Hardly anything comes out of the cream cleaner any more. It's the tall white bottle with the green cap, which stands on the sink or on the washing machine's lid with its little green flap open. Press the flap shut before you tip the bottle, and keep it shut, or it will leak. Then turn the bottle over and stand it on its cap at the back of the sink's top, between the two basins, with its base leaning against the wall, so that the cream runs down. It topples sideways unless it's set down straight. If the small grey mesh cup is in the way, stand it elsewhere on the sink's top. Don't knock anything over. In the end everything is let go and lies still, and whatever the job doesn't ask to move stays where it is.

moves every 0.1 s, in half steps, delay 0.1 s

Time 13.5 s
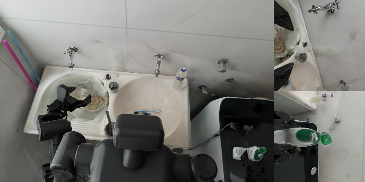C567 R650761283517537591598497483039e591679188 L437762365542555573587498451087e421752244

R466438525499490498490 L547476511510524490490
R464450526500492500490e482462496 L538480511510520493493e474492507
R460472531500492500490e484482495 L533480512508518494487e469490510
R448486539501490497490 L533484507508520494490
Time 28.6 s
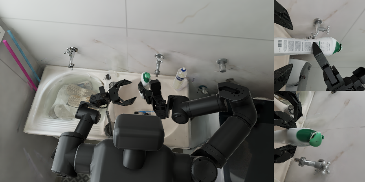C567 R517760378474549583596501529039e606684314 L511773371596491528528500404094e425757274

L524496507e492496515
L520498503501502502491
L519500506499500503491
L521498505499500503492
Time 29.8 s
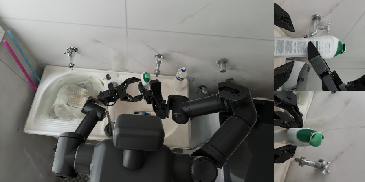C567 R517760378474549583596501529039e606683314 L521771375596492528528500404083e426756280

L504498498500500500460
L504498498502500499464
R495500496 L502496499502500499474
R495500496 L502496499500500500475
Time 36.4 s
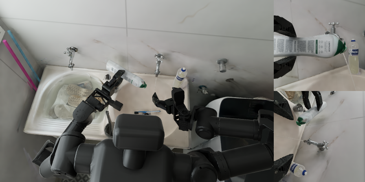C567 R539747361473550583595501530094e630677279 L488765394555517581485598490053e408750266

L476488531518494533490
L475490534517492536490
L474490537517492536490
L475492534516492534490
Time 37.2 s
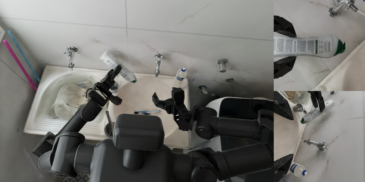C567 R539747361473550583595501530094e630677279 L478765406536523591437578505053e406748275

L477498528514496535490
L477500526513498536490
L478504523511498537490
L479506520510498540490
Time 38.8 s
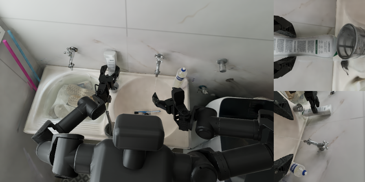C567 R539747361473550583595501530094e630677279 L468779415516527595401507514053e404744287

L499496507504502507490
L498492505
L497488506
L497488506
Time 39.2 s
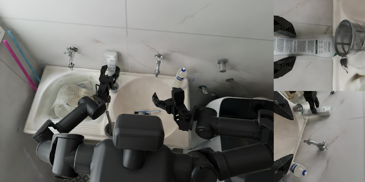C567 R539747361473550583595501530094e630677279 L468780415516528595401504515053e404744288

L497488506
L496488505
L497490504
L499494503
L501496502
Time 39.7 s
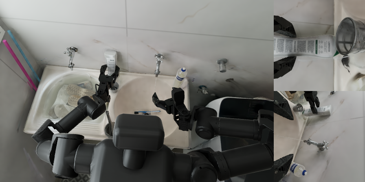C567 R539747361473550583595501530094e630677279 L468779416515526595401503515053e404744288

hold
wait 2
L499504498
L499508498497498499490
L501512497
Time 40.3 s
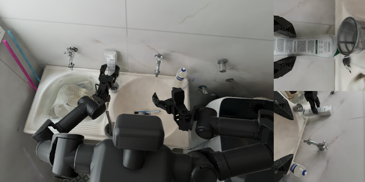C567 R539747361473550583595501530094e630677279 L468779416515526595401503515053e404744288

L503512496
L501514497497500499490
L501512497
L501514497
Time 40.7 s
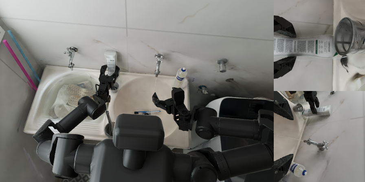C567 R539747361473550583595501530094e630677279 L468781416515527595401504514053e405744288

L501514497
L501516497
L501516497
L503516496
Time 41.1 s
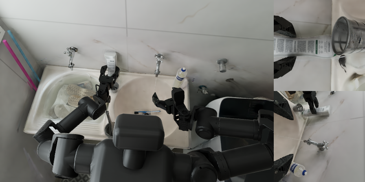C567 R539747361473550583595501530094e630677279 L468782416515527595401504514053e405744288

L503514496
L502518495
L502522495
L501526493
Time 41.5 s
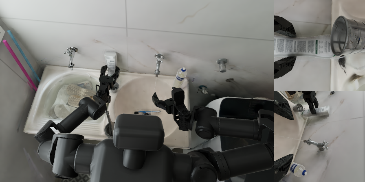C567 R539747361473550583595501530094e630677279 L468782416515526595401504514053e406745288

L501528493
L500500500500500500490
hold
hold
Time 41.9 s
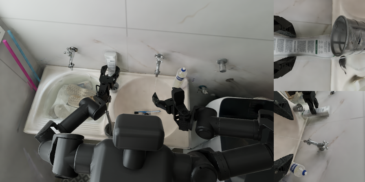C567 R539747361473550583595501530094e630677279 L468782417515525596401504514053e406745288

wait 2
L500504500500500500531
L500502500500500500531
L500504500500500500526
L501508497498500501512
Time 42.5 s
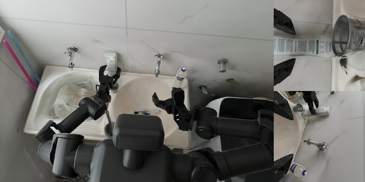C567 R539747361473550583595501530094e630677279 L468782417515525596401505514080e406745288

L501506497
L501504497
hold
hold
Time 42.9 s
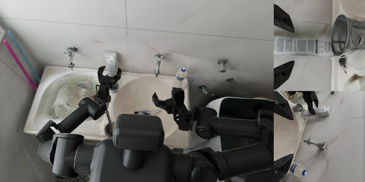C567 R539747361473550583595501530094e630677279 L468782417515525596401504514082e405745288

L496492471
L492482443
L489484438
L482476441500506500500
L475470445500510500500
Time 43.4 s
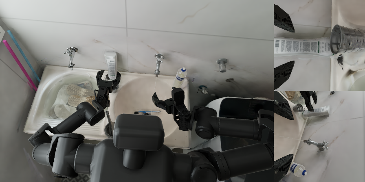C567 R539747361473550583595501530094e630677279 L467779407516525595401505515082e399742283

L473468453500508500500
L484482470
L477472458501510502500
L464454437501516502500
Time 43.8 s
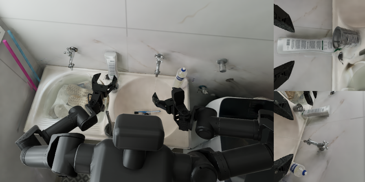C567 R539747361473550583595501530094e630677279 L463774398522525594402505521082e390734278

L471470459501510502500
L492496486
hold
hold
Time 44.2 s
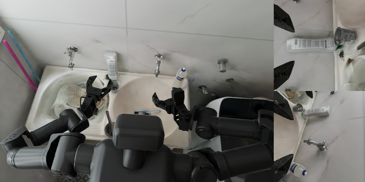C567 R539747361473550583595501530094e630677279 L459769391527525593404505527082e382724275

hold
hold
hold
hold
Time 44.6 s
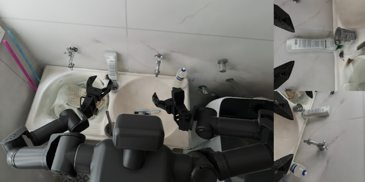C567 R539747361473550583595501530094e630677279 L459769391527525593404505527082e382724275

hold
hold
hold
hold
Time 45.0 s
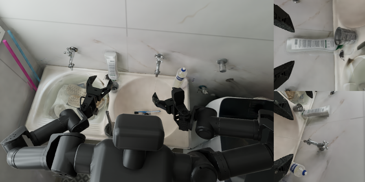C567 R539747361473550583595501530094e630677279 L459769391527525593404505527082e382724275

hold
hold
hold
hold
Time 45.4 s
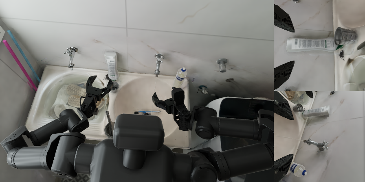C567 R539747361473550583595501530094e630677279 L459769391527525593404505527082e382724275

done
